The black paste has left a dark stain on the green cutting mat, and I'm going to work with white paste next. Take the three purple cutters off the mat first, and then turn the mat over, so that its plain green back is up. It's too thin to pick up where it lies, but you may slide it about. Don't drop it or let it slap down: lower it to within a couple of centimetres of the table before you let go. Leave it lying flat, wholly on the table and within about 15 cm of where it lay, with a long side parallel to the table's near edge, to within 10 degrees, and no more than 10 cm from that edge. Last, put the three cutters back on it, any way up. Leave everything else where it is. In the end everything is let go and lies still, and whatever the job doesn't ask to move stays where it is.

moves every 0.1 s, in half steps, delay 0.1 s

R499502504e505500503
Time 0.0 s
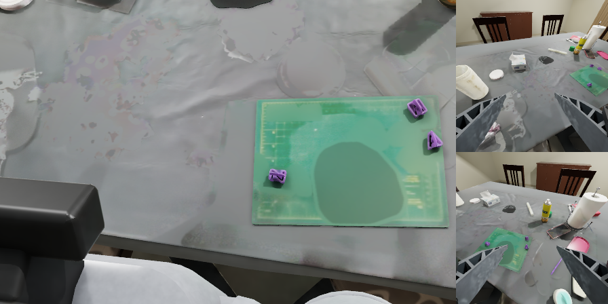C568 R561643300481560578597499524082e538613182 L365644325540560569587499450083e355601205

R497504517501500504500e518498509
R493510535499498508500e536496521
R490518552498498511500e552494534
R484526567496498513500e564494547
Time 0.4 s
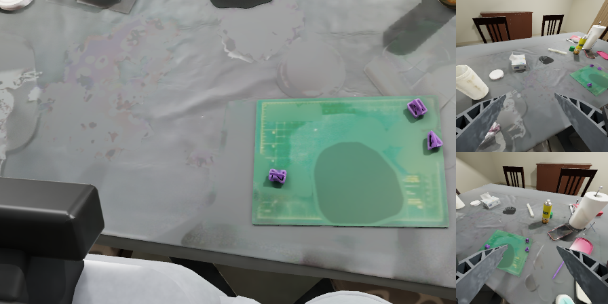C568 R561645305479559578597502524082e542612185 L365644325540560569587499450083e355601205

R475536575492496515500e574490559
R468548580488496516500e578486573
R462562581482496513500e581484586
R457574576475496510500e578482599
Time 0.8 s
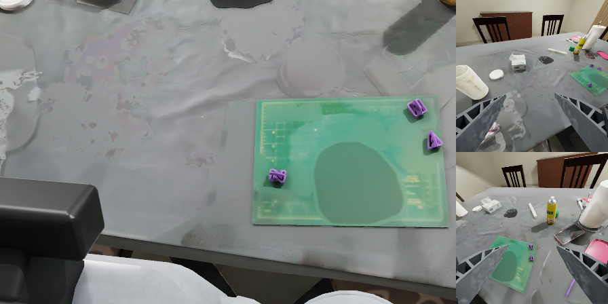C568 R557653320473561574596515523082e556610197 L365644325540560569587499450083e355601205

R452586570470494505500e572478610
R451596558465494499500e564474620
R452600544463494496500e552472623
R460602529462494490500e538472624
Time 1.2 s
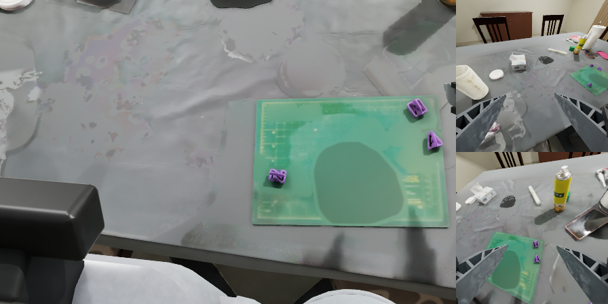C568 R549671333470575559595523520082e569606218 L365644325540560569587499450083e355601205

R470600515463494482500e525472622
R478592503464492477500e515472617
R484588490464492477500e503476611
R496570488470494474500e496474600
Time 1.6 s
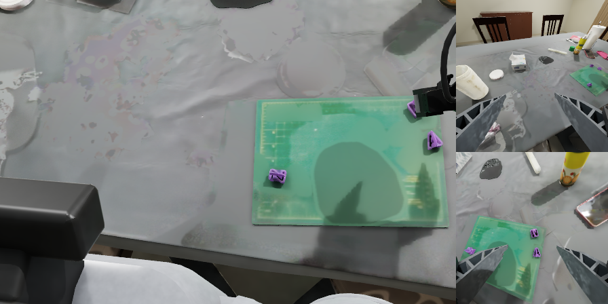C568 R544691334479591536597516516082e574600241 L365644325540560569587499450083e355601205

R508546497476494474500e491476586
R509534494480492479500e489482569
R509528493485494484500e490488550
R507516495492498489500e493492530
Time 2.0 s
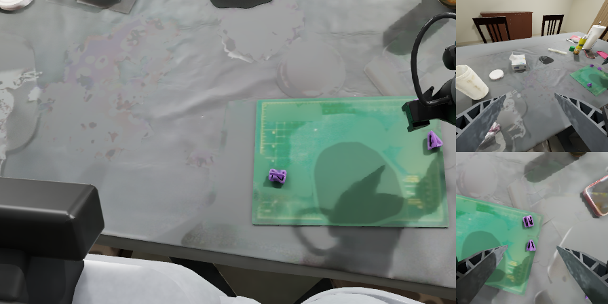C568 R546701333494598520598503518082e573596257 L365644325540560569587499450083e355601205

R502506500e496496513
hold
hold
hold
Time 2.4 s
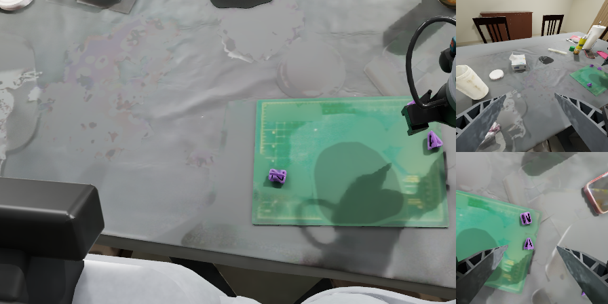C568 R546702332497598517598500519082e572595260 L365644325540560569587499450083e355601205

hold
R496510499500500500470
R491522495500500500470
R490530489498500500483
R492530487
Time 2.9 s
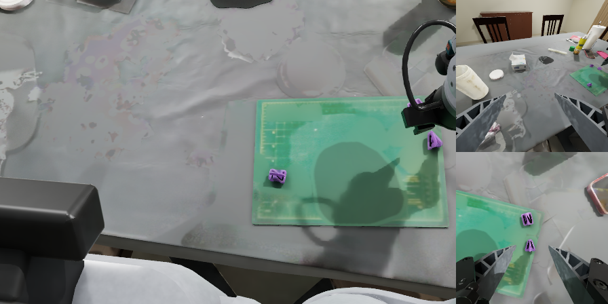C568 R545705332497598518598500519054e572596261 L365644325540560569587499450083e355601205

R497530492
R499532496
R499532496
R499532496
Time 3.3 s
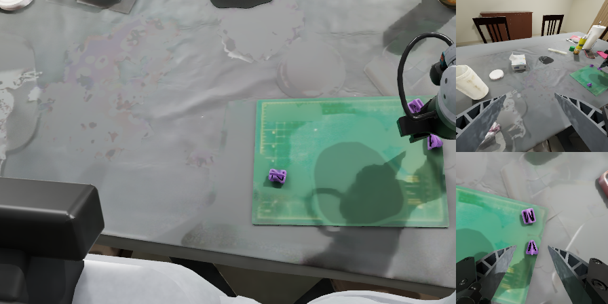C568 R544710331497598518598500519053e571597264 L365644325540560569587499450083e355601205

R501524496
R501514496498498500460
R502504498500498500460
R502502500500500500462
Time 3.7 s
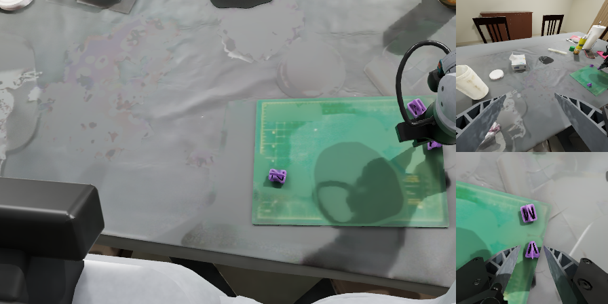C568 R544714331496598517598500519029e570598266 L365644325540560569587499450083e355601205

R500502498500500500481
R500502498500500500485
R500500498500500500485
R500500498500500500485
R496482499
R489464498
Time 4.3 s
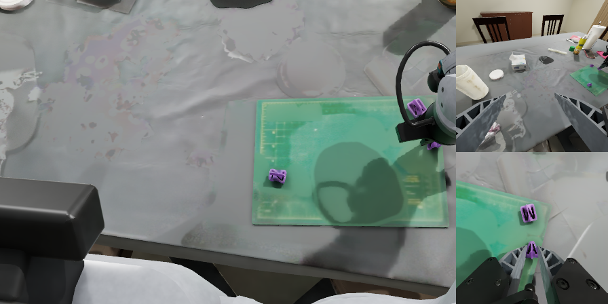C568 R544714331497598517598500519016e570598266 L365644325540560569587499450083e355601205

R472458500
R458460501
R449462498
R451462498
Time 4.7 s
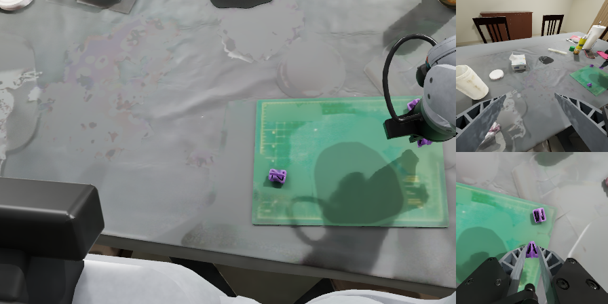C568 R538707330497599517598500519016e571596264 L365644325540560569587499450083e355601205

R469476499
R490490502e497488507
Re497490507
R499496504
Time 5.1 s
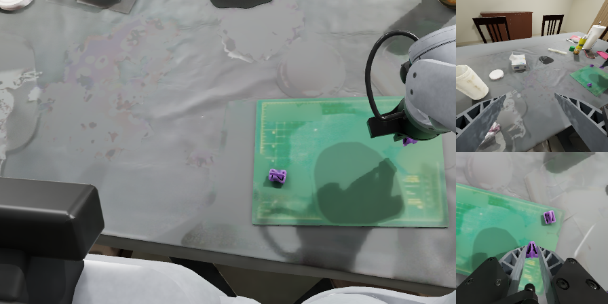C568 R533703329497598517598500519016e571595264 L365644325540560569587499450083e355601205

R496498503
hold
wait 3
R493500505500496498490e497498509
R472498513500486498490e489494530
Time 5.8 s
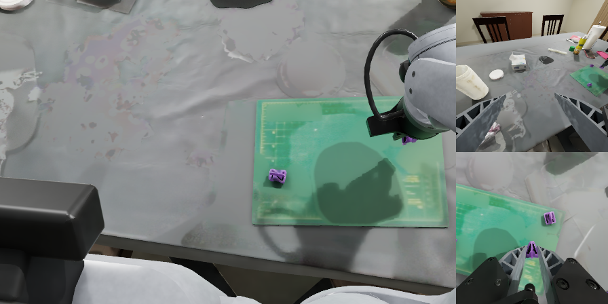C568 R533703329497598517598500520016e570594266 L365644325540560569587499450083e355601205

R439500522501470496490e477488558
R407502527501456494490e461488583
R374506522501446496490e445488602
R350510512499438496490e426492611
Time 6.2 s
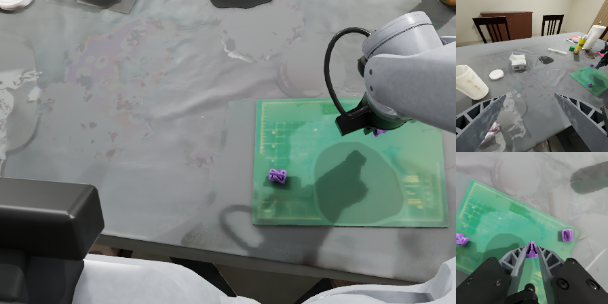C568 R519703334495598517591497541016e564592277 L365644325540560569587499450083e355601205

R331516494498432498490e412498611
R322518474498432500490e399504605
R328520452496434501490e395508592
R340518438496438503490e395510575
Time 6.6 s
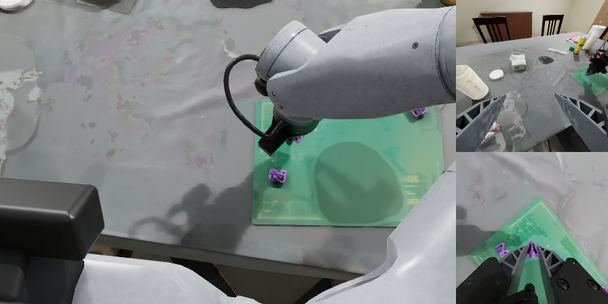C568 R485705332489598513563497577016e548592297 L365644325540560569587499450083e355601205

R364516434496448503490e406512557
R396512442496460503490e425512540
R437508459496476501490e453508522
R475504484498490500490e479504509
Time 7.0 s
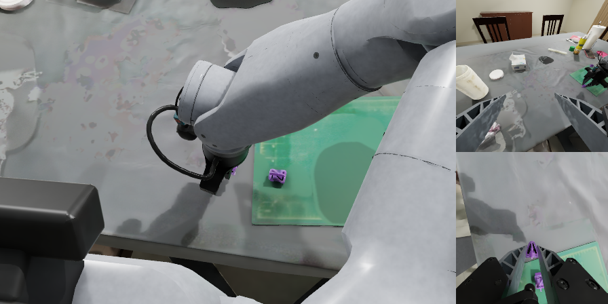C568 R461708321484598507535500594016e531593308 L365644325540560569587499450083e355601205

R496502499
hold
hold
hold
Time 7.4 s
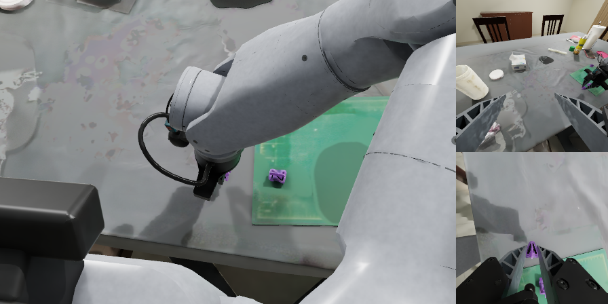C568 R459708319483598505532500595016e529594309 L365644325540560569587499450083e355601205

R500512502
R500524500
R499530496
R500528498
R500520500
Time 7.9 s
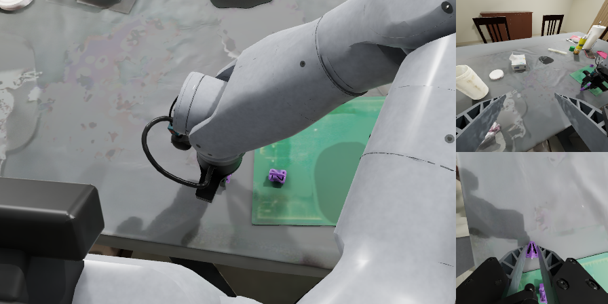C568 R459713320483598506532500595016e528596310 L365644325540560569587499450083e355601205

R500510498500500500516
R500504498500500500516
R500502500500500500512
hold
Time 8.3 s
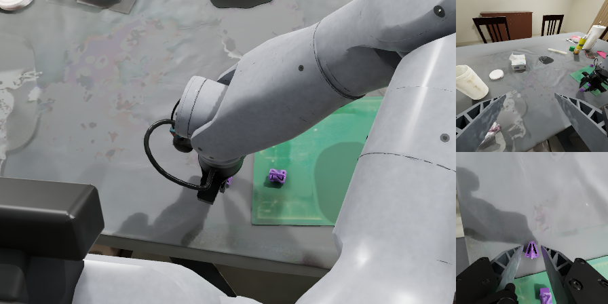C568 R459714319483598506533500595029e528598310 L365644325540560569587499450083e355601205

hold
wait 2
R500456500500500500522
R500412500500500500522
R499432508502500500511
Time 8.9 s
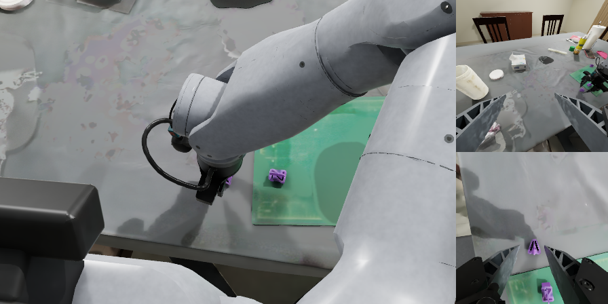C568 R459709318484599505532501595046e528596309 L365644325540560569587499450083e355601205

R501474508
R502496500
hold
hold
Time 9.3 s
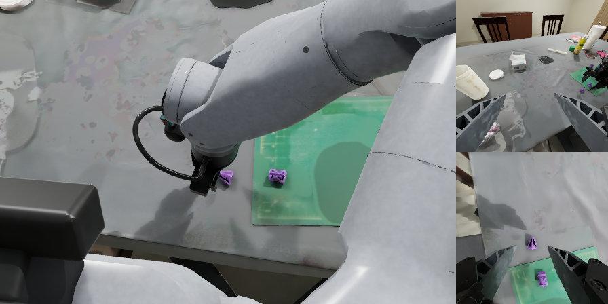C568 R459704320484599506532500595052e530590308 L365644325540560569587499450083e355601205

R512502502502498500500e506492497
R545508505504492501500e513472490
R582512503502486500500e521450480
R607508497502482498500e524440474
R604502490500482498500e522444472
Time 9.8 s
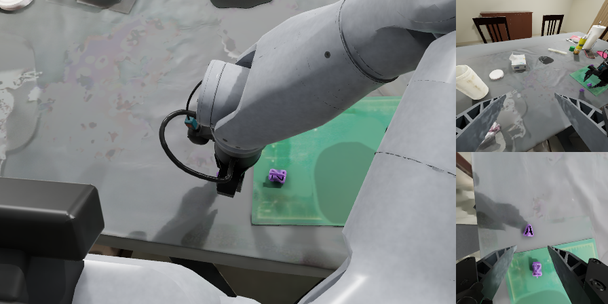C568 R470706319482598505524499597052e532585306 L365644325540560569587499450083e355601205

R575498488497488496500e515460479
R534496497e507482491
R506496499
R500500500
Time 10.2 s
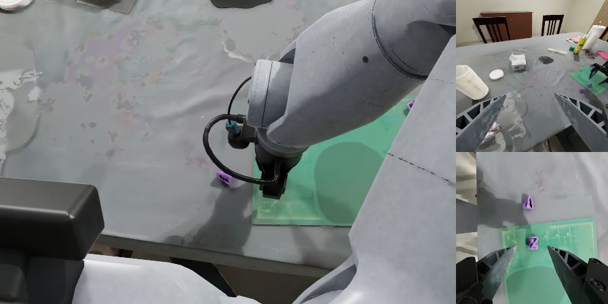C568 R482706318483599503517500599052e535578303 L365644325540560569587499450083e355601205

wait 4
R500512500
R500524500
R500530500
R500530500
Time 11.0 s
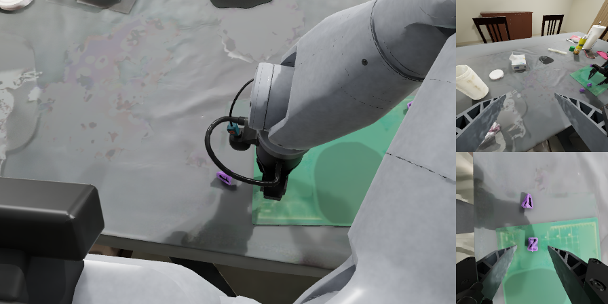C568 R482708318483599503517500599052e535580304 L365644325540560569587499450083e355601205

R498530500
R498530500
R500518498500500500460
R500506498500500500460
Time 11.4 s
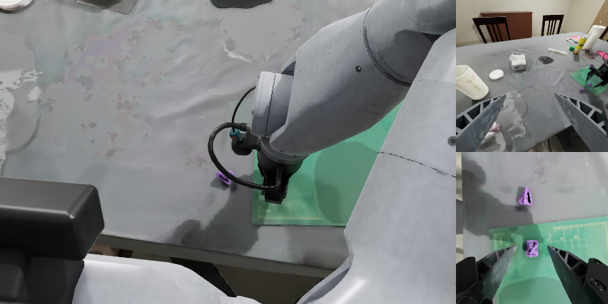C568 R482714318483599503517500599045e533584306 L365644325540560569587499450083e355601205

R500500500500500500463
R498500500500500500482
R498500500500500500482
R500500500500500500482
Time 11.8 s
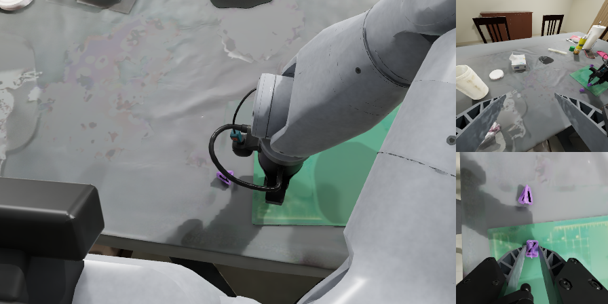C568 R482714318483599503517500599019e533584306 L365644325540560569587499450083e355601205

R495482505
R491464507
R477458520
R468462529
R461464535
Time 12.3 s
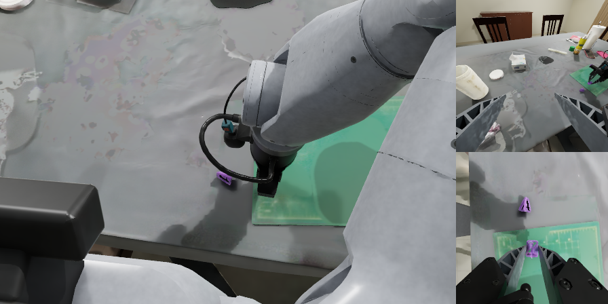C568 R479709319483599503518500598019e533581305 L365644325540560569587499450083e355601205

R461464535
R477478520
R493492509
hold
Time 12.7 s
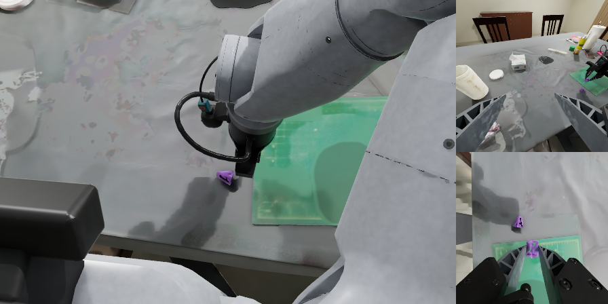C568 R472703325483598503517500599019e529578306 L365644325540560569587499450083e355601205

hold
R487506518500504498490e487510508
R450522553502518498490e460538527
R412534569500526502490e437562536
R416532548498520502490e444556529
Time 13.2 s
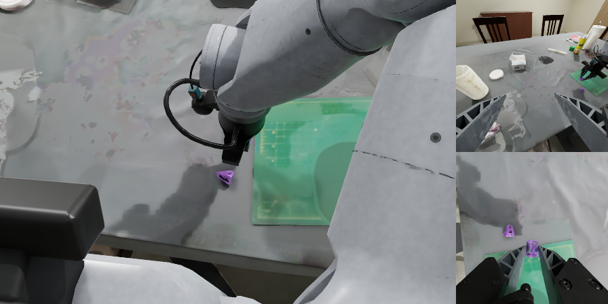C568 R466705332484599505527499596019e525582308 L365644325540560569587499450083e355601205

R456518517498508500490e472530513
R488506500
hold
hold
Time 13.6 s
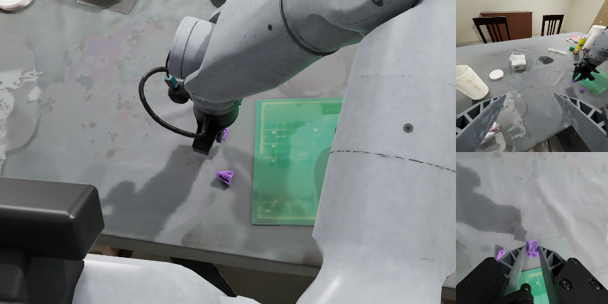C568 R458708337484599506532500595019e519589312 L365644325540560569587499450083e355601205

hold
R500512500
R500524500
R500530498
R500530498
R500522500
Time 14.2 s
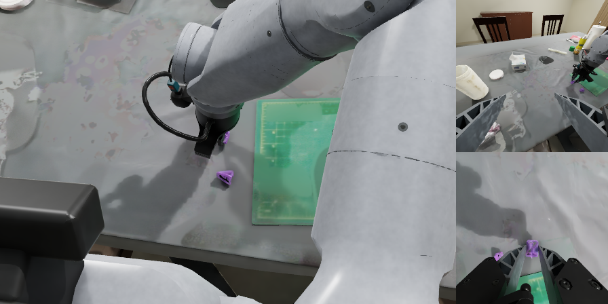C568 R458712337484599505533500595019e518591312 L365644325540560569587499450083e355601205

R500510500502500500516
R500504502502500500516
R500502498500500500512
hold
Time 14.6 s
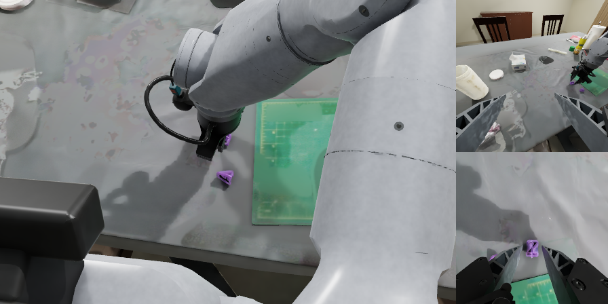C568 R459714337484599506533500595033e517593312 L365644325540560569587499450083e355601205

hold
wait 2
R500456500500500502519
R500412500500500500519
R500430510502500500510
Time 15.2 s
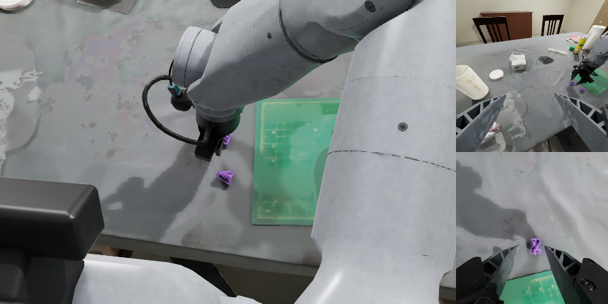C568 R458710335484599505533501595046e518590312 L365644325540560569587499450083e355601205

R500474510
hold
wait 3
R526500510500506500500e512496496
R586504533500522498500e538488486
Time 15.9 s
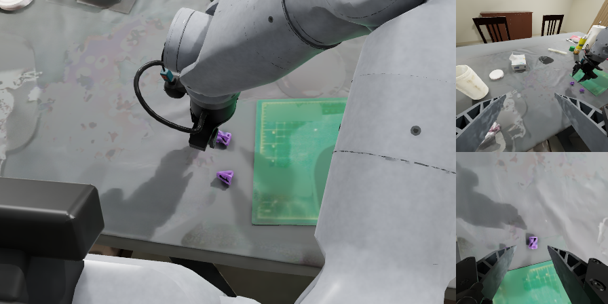C568 R459704337484599506533500594051e521585310 L365644325540560569587499450083e355601205

R663508559499544494500e568480471
R727506567501562494500e592474455
R762500554504572497500e604472441
R765498523504574501500e604476429
